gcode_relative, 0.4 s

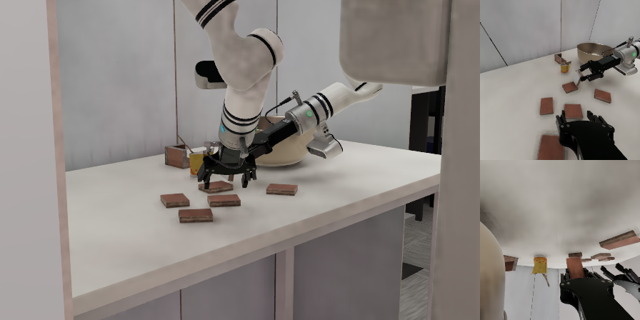R 377 -8 60, 38 82 -44, -91 42 0, 42. L 277 120 52, 58 -41 -70, -58 -81 -1, 63. Camera -524 913 326, 68 -70 -21, -72 -70 0

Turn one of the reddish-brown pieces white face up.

T1 G91 G1 X0.3 Y-0.4 Z-0.6 A0.0 B0.0 C0.0 S35.4
